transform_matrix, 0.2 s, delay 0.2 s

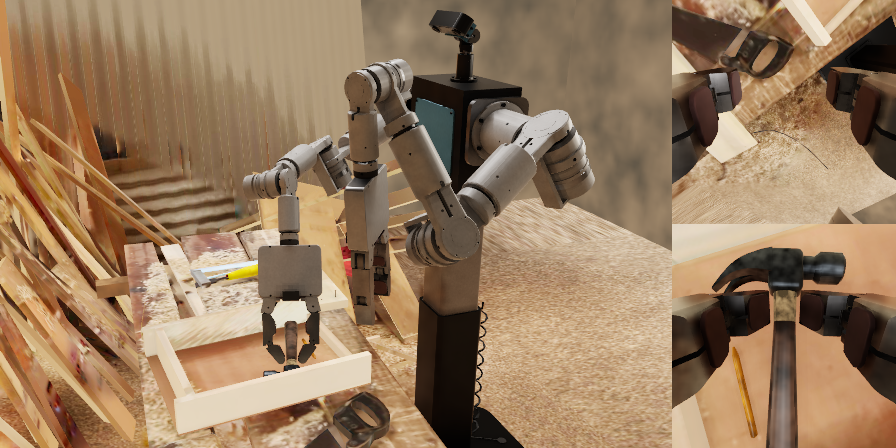R 552 221 29, 15 49 -86, 96 -29 0, 25. L 437 441 266, -9 -2 -100, -66 -75 7, 102. Camera 948 1614 908, -32 -88 -34, -94 34 0
right matrix: 0.243 0.958 0.150 0.552 0.823 -0.285 0.491 0.221 0.513 0.005 -0.858 0.029; gripper: 0.025
left matrix: 0.750 -0.655 -0.086 0.437 -0.659 -0.752 -0.023 0.441 -0.049 0.074 -0.996 0.266; gripper: 0.102

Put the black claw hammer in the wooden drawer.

right matrix: 0.244 0.958 0.150 0.552 0.824 -0.286 0.489 0.219 0.511 0.005 -0.860 0.035; gripper: 0.051
